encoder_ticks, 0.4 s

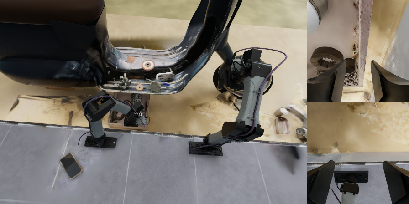R joints -12 85 109 -88 -5 -10, 267 -388 231, 45 -1 -89, -1 -100 1, 87. L joints -46 106 40 -23 0 44, 174 197 -153, 1 -1 -100, -100 0 -1, 43. Camera -197 -7 866, 49 2 -87, 6 -100 1
1912,3012,3288,1048,1993,1931,87,1529,3254,2498,1789,2048,2552,43

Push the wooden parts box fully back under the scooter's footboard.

1912,3012,3288,1048,1993,1931,87,1523,3411,2484,1944,2048,2553,44
